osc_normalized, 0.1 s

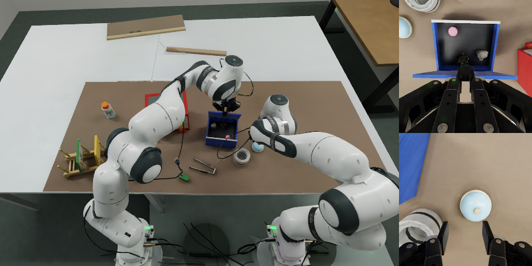R 428 -259 106, 3 1 -100, 21 -98 0, 48. L 511 -75 232, 3 0 -100, 11 99 0, 13. Camera -143 49 1130, 51 0 -86, 0 -100 -1

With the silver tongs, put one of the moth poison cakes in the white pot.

[-0.051, 0.119, 0.015, 0.035, -0.045, 0.101, -0.55, 0.000, 0.000, 0.000, 0.000, 0.000, 0.000, 0.99]
